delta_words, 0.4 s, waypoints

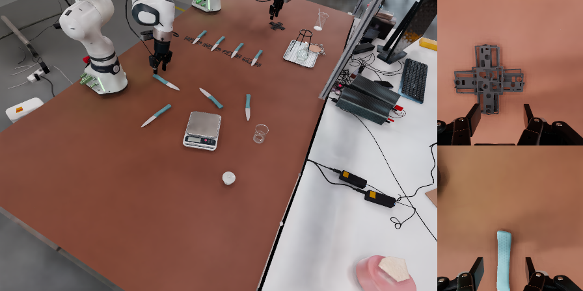R -250 798 1059, -18 98 -11, 59 20 78, 58. L 457 780 1725, 3 100 2, -65 3 -76, 60. Camera 848, 6 81 59, 100 -8 0

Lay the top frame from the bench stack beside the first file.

R left 8 up 4 near 12 tipnear 1 cw 1 close 1 L right 29 down 11 away 8 cw 1
